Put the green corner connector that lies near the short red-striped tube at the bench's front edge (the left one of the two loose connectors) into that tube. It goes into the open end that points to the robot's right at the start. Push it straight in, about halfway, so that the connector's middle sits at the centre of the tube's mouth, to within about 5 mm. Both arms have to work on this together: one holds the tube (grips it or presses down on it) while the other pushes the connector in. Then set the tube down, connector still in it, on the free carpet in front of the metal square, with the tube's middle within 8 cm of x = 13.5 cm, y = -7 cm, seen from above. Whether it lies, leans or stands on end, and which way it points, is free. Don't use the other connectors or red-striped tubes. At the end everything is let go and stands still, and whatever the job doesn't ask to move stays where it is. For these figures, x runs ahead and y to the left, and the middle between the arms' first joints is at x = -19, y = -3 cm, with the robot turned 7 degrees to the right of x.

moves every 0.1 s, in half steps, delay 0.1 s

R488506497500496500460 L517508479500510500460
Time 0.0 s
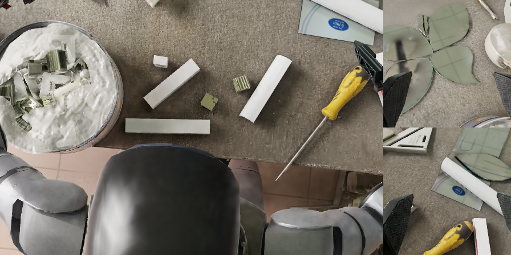C585 R570662298474561575596508527083e568655234 L439666330541563566587494451082e425651260

R478510493498492498460 L534516460498518502460
R465512490498488498473 L551516445500528502473
R461514490498486498492 L559514442500532502492
R463514490498488498500 L551512447500528500500
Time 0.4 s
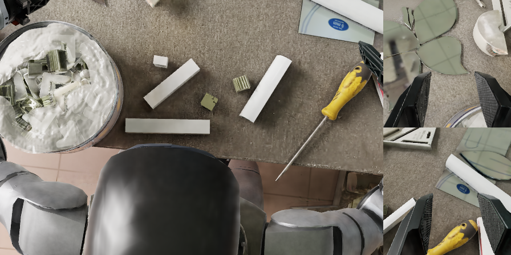C585 R567664297472562573595507530043e567656233 L444670323547565560581495442042e424654256

R463512490498486498500 L551510449502530500500
R461514490498486498500 L553514445500530500500
R463514492498486498500 L549514449500528502500
R461514490498486498500 L549514447500530502500
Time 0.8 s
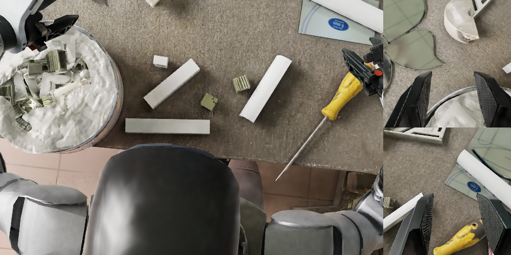C585 R561667296468563570593507536042e566658232 L452673313556566550570495429041e423656250

R459514490496486498500 L553518443500532502500
R461512490498486500500 L549518445500530502500
R461514490498486500500 L551518445500530502500
R459516489498486498500 L552520441500530502500
